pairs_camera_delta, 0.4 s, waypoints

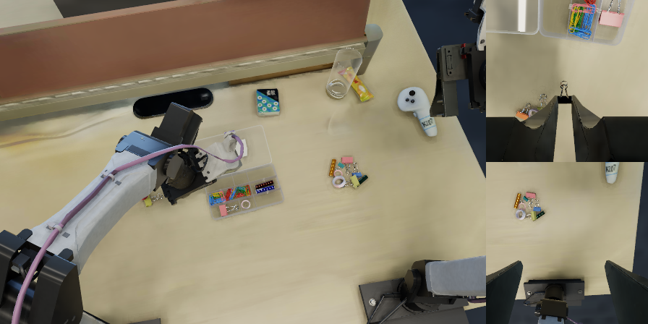R 355 -93 635, -6 -6 100, 99 -12 5, 87. L -123 61 822, 25 24 94, 39 86 -33, 14. Camera 868, 0 -38 -92

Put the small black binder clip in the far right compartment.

R: position x=+0 y=+0 z=+0 rotation rx=+0.1 ry=+0.0 rz=+0.0 | L: position x=+99 y=-32 z=+31 rotation rx=+1.8 ry=+1.9 rz=+4.1 grip=-14
